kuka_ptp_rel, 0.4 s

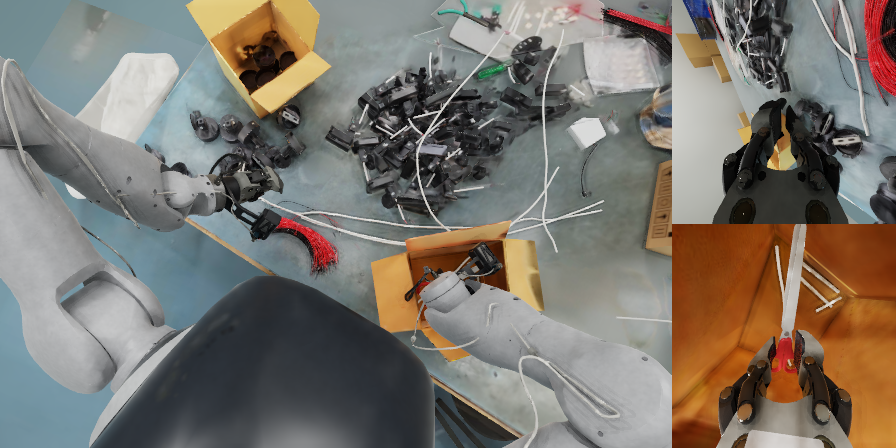R joints -144 75 109 -116 111 23 -26, 366 -206 86, 31 -12 -94, -38 -92 -1, 24. L joints 124 45 -74 -135 82 37 -16, 340 256 191, 66 -40 -64, -59 25 -77, 0. Camera 194 7 1017, 16 10 -98, 53 -85 0

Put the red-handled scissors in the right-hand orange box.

R: PTP_REL {A1 -7.71, A2 1.40, A3 -0.56, A4 5.42, A5 -1.31, A6 -2.34, A7 -1.48}
R: GRIP(0.0)
